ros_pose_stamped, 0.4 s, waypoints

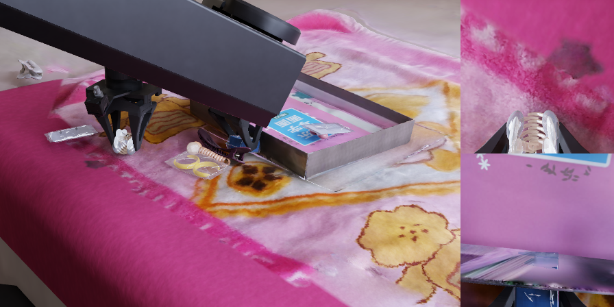R 504 18 29, 20 3 -98, 13 -99 -1, 30. L 354 132 24, -7 -7 -100, -62 79 -1, 35. Camera -71 -758 491, 51 73 -45, 82 -58 0
right_pose: {position: {x: 0.5039, y: 0.0179, z: 0.0294}, orientation: {x: -0.993, y: -0.066, z: -0.102, w: 0.009}}
right_gripper: {position: 0.0301}
left_pose: {position: {x: 0.3538, y: 0.1319, z: 0.0238}, orientation: {x: 0.327, y: -0.944, z: 0.019, w: 0.045}}
left_gripper: {position: 0.0353}

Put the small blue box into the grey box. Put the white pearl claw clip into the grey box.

right_pose: {position: {x: 0.5039, y: 0.0180, z: 0.0294}, orientation: {x: -0.993, y: -0.065, z: -0.102, w: 0.010}}
right_gripper: {position: 0.0244}
left_pose: {position: {x: 0.3541, y: 0.1359, z: 0.0208}, orientation: {x: 0.331, y: -0.942, z: 0.015, w: 0.044}}
left_gripper: {position: 0.0216}
